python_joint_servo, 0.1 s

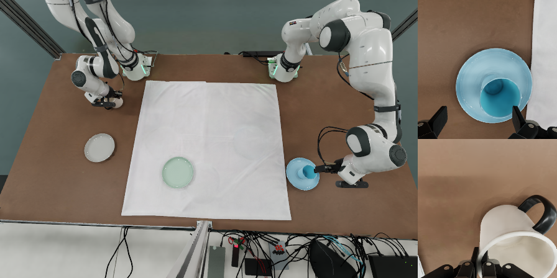R joints -8 -12 -2 -167 -8 137 -3, 239 -585 77, -31 -4 -95, 2 -100 3, 9. L joints 4 38 5 -86 -12 122 14, 699 610 140, 0 -13 -99, 2 -99 13, 88. Camera 861 54 1068, -33 -3 -94, -3 100 -2
right.servo_j([-0.144, -0.215, -0.042, -2.923, -0.141, 2.394, -0.058])
right.gripper.move(0.009)
left.servo_j([0.069, 0.656, 0.087, -1.505, -0.205, 2.125, 0.237])
left.gripper.move(0.088)

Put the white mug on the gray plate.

right.servo_j([-0.133, -0.382, -0.040, -2.907, -0.120, 2.220, -0.073])
right.gripper.move(0.000)
left.gripper.move(0.089)
